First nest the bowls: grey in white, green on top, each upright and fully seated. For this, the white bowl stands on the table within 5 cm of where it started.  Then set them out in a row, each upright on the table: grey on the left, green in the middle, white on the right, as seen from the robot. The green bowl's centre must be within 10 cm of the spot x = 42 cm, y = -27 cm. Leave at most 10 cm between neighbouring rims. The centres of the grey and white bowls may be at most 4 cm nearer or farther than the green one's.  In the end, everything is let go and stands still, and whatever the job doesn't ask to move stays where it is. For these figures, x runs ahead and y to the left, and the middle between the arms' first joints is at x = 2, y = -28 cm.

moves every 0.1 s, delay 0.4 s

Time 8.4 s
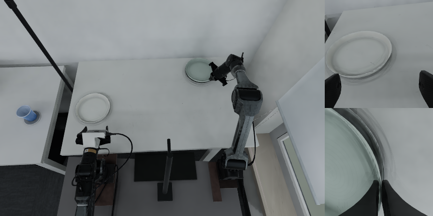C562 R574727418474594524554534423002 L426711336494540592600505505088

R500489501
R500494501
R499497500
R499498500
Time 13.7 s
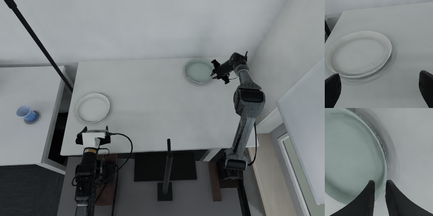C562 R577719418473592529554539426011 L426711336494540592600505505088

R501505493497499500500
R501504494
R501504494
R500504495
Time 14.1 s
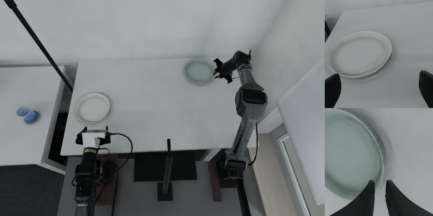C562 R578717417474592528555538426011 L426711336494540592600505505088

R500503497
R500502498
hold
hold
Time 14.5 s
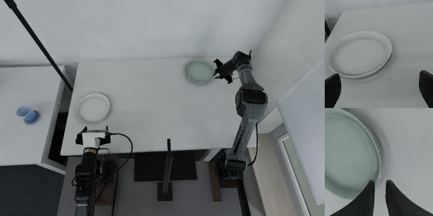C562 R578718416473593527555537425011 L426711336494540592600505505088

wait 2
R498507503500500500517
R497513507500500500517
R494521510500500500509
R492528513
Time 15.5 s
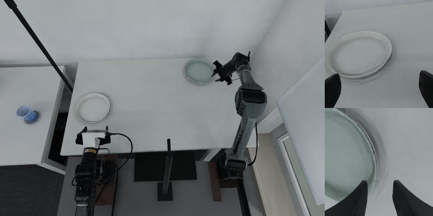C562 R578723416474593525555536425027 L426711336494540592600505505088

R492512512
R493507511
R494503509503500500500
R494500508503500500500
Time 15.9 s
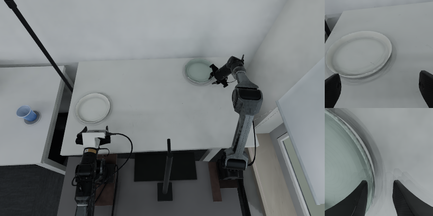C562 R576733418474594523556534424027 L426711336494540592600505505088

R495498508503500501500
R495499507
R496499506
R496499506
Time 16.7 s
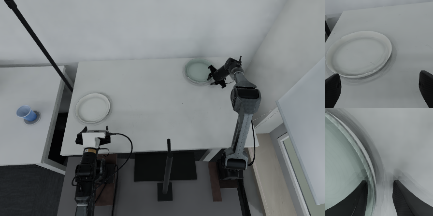C562 R575734420474593525556535425027 L426711336494540592600505505088

hold
hold
R500499500500500499472
R500499500500500499472
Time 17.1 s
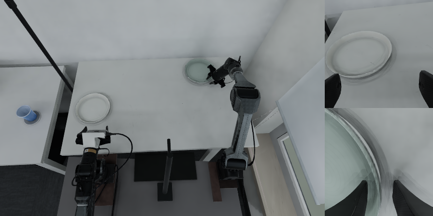C562 R574734421474593526555536425027 L426711336494540592600505505088

R500499500500500500486
R502502498499501500495
R502503498
R502503498
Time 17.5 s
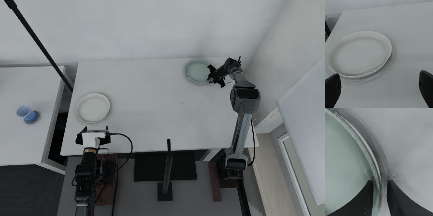C562 R574733421474593527556537426005 L426711336494540592600505505088

R502498498
R502493499
R502484499
R502476499
R502470500
R502465502
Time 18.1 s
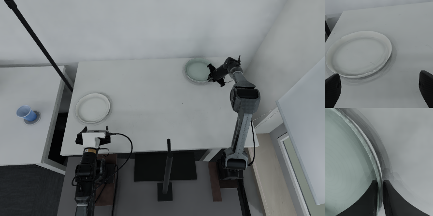C562 R574733421474593526556537426005 L426711336494540592600505505088

R502468504504500499496
R502472505505500499496
R502478506505500499496
R501481506505500500496
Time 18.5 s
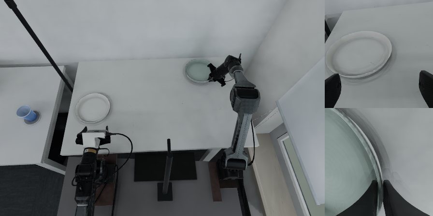C562 R574730420474594522556533424005 L426711336494540592600505505088

R501481506505500500496
R501482506505500500496
R501484505504500500496
R501489504
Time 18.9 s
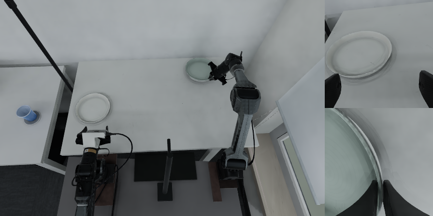C562 R574728420475594522556533424005 L426711336494540592600505505088

R501495502
hold
hold
hold
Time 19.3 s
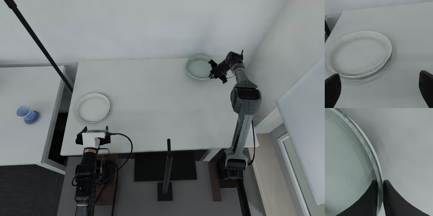C562 R574724421475593525556535425005 L426711336494539592600505505088

hold
R487499493500497500496
R475498486500493500496
R454498474500488500496
R438499467500483500496
R428501462500481501496
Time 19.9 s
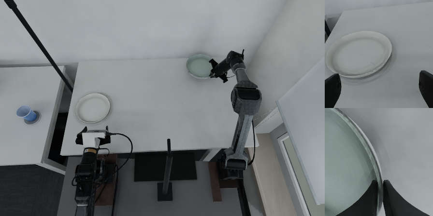C562 R575723421475593525556535425005 L426711336494539592600505505088

R427503461500480501496
R429506460500480500496
R431508461500481500496
R431511460500481500496
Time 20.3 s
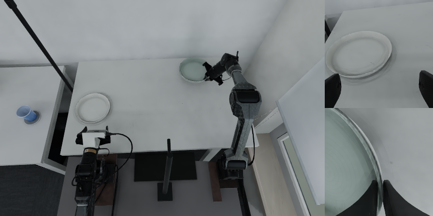C562 R559721411471593521567535435005 L426711336494539592600505505088

R431513459500481500496
R432515459499481500496
R432516459499481500496
R432518459499482499496
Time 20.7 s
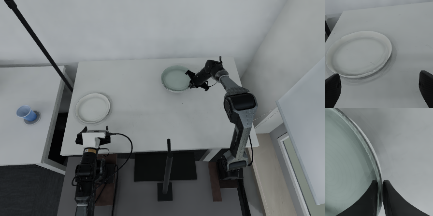C562 R537720398467593515580536452005 L426711336494539592600505505088

R433520458499482499496
R439522461498483499496
R446525465498485499496
R455522473498488499496
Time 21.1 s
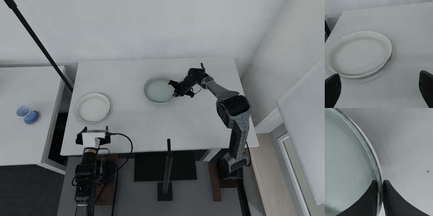C562 R515722385463593508588537471005 L426711336494539592600505505088

R462518479499491499496
R476519487499494499496
R487522494
R495522498
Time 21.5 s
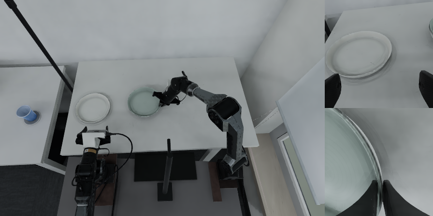C562 R498726373463593500592537487005 L426711336494539592600505505088

R497520499
R498517498
R499516496
R500515495
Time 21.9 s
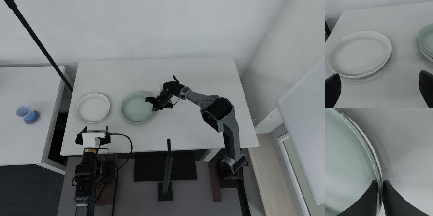C562 R492730370463593499593537492005 L426711336494539592600505505088

R501514495
R500513495
R500513495
R500513495
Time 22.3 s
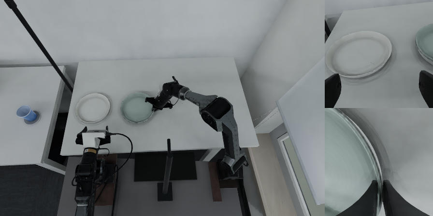C562 R492731371462593499592537492005 L426711336494539592600505505088

R500511495
R500506497
R500505497
R501504497
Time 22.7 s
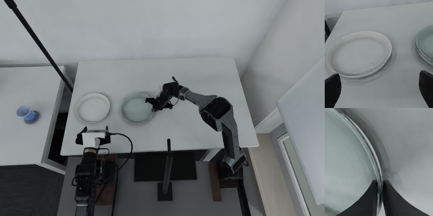C562 R492733370463593499593537492005 L426711336494539592600505505088

R501504497
R502504497
R502503498
R502503498
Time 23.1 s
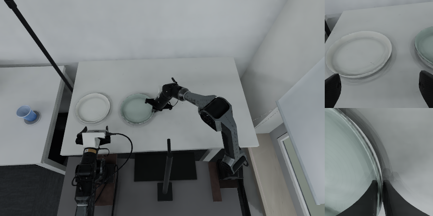C562 R491733370463593499592537492005 L426711336494539592600505505088

R501503498
R501503498
R501503498
R501502498
R501502498
R501502498
R501502498
R502502499
R502502499
R501502499
R501501499
hold
R501501499500500500520 L500500500500500500460
R500501499500500500520 L500500500500500500460
R500500500501500500514 L500500500500500500460
R498495503 L500500500500500500477
R499495504 L500500500500500500490
R499495504
R499495504
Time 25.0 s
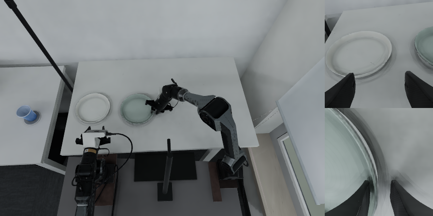C562 R492735369464593497593535492023 L426711336494539592600505505043

R499496504
R499496504
R499496503
R499497502
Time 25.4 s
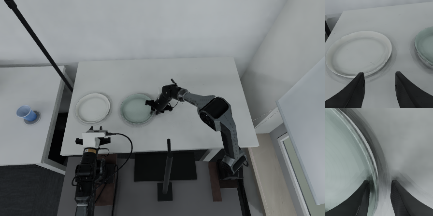C562 R492735369464593497593536492023 L426711336494539592600505505033

R502492501 L506496500495505502500
R504487501 L513492500489510504500
R508478500 L523485503481517508500
R512472499 L529473507478522512500
R526472493501504499500 L534470513478525516500
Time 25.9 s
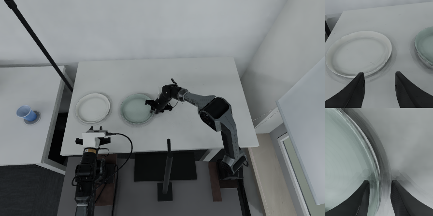C562 R492733369463593499593537492023 L427712336496543590600506502033

R538474489505508498500 L537474515478527519500
R552478483508511497500 L539482517480526521500
R559480482510514497500 L540487518481525522500
R562481482512515497500 L542494518484523522500
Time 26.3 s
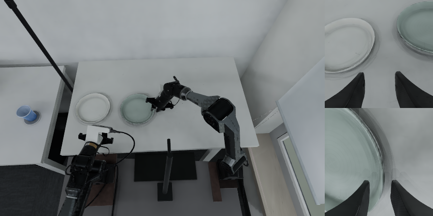C562 R494725369462593500592537493023 L435709336508564576597513479033

R562482483513515497500 L544498517485523523500
R562485484513515497500 L546505514488523524500
R563487484513515496500 L546508512491522524500
R563489485513515496500 L546513508493521524500
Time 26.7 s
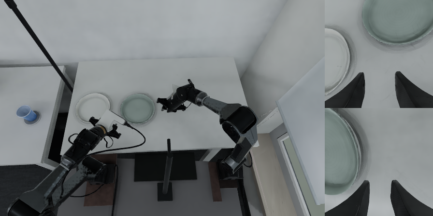C562 R512715361465593515592537485023 L448706341511584554581524447033

R563491485513514496500 L545516505495520524500
R563493486513514495500 L537513502498516521500
R564495485512514495500 L529510501500513518500
R565497484511514494500 L518503500501508513500
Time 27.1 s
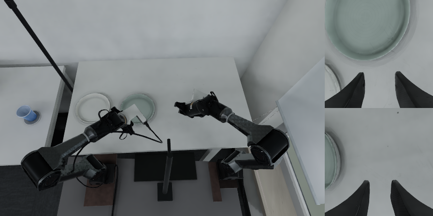C562 R533708354471589534589538476023 L465713345501593537556531423033

R566499483511514493500 L510498501502505510500
R556501486508512493500 L501491501503502506500
R548503490506509493500 L496487502503500504500
R533504495503506494500 L493484503503498503500
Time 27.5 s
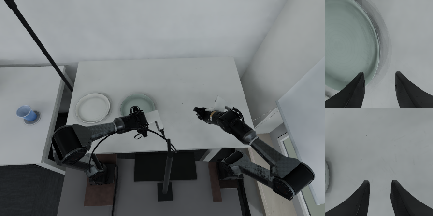C562 R556702346479580556584544468023 L479722345490594533532535412033

R523505498501503495500 L493484503503498503500
R512506503499501496500 L492484503503498503500
R506506506498500497500 L492484503503498503500
R503507507497500498500 L493486502503498502500
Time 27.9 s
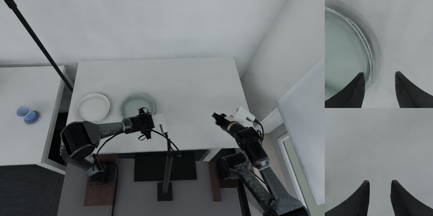C562 R571699341488574566581546463023 L480723345489594533530535411033

R502507508496500499500 L494489501502498501500
R502507508496500499500 L496492500
R502506508496500499500 L498496500
R502506508497501500500
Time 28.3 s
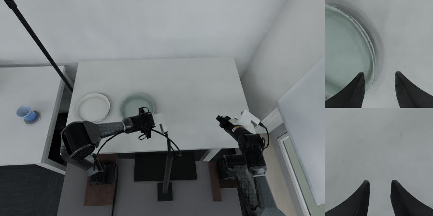C562 R573699340490573568582545464023 L479721346486593534530537412033

R501503507
R501501505
R500500502
hold
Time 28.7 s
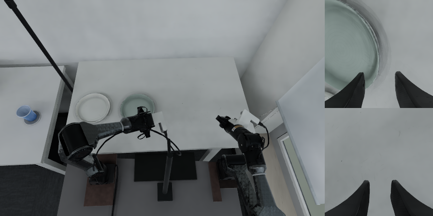C562 R573701341491575566582543463023 L478719346485593535531538413033

hold
hold
L499510504500501500495
L498519508500501500495
